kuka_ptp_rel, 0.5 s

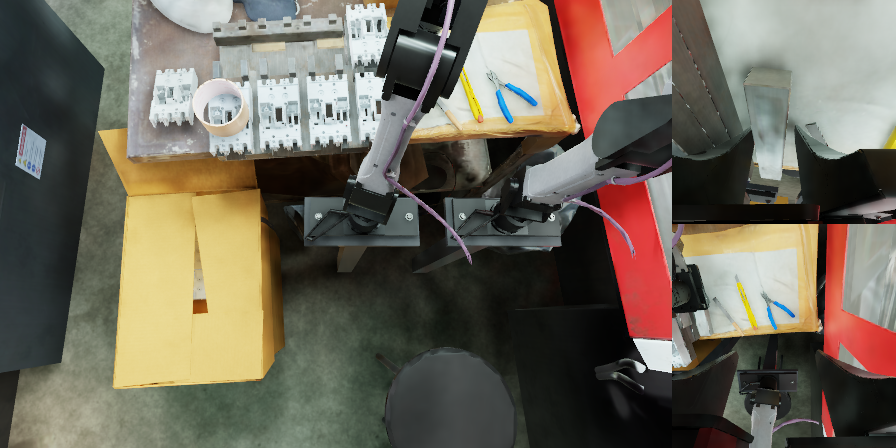R joints -11 86 111 -88 -5 -10, 274 -187 306, 46 0 -89, 0 -100 0, 87. L joints -19 110 73 -51 -8 -23, 302 45 20, 7 12 -99, 6 -99 -11, 42. Camera -187 218 795, 22 -3 -98, -1 -100 3

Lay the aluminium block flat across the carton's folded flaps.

L: PTP_REL {A1 -0.45, A2 0.36, A3 2.48, A4 -1.70, A5 -0.29, A6 -0.13}
L: GRIP(0.0)
